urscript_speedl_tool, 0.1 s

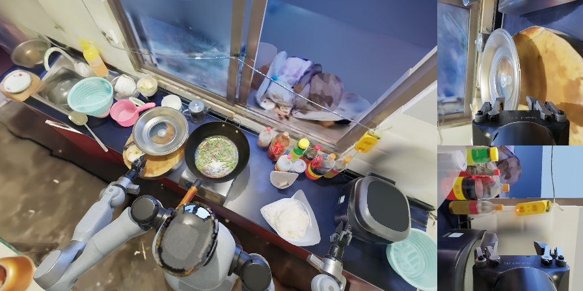R 553 1030 112, 53 11 84, 6 -99 9, 68. L -418 1195 473, 25 47 85, -7 88 -47, 41. Camera 1365, 0 91 42, 100 0 0

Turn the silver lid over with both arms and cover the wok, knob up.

speedl(in_tool([0.000, 0.000, 0.000, 0.00, 0.00, 0.00]), a=5) # right
rq_move(84) # right
speedl(in_tool([0.013, -0.003, 0.002, 0.00, 0.04, 0.04]), a=5) # left
rq_move(148) # left
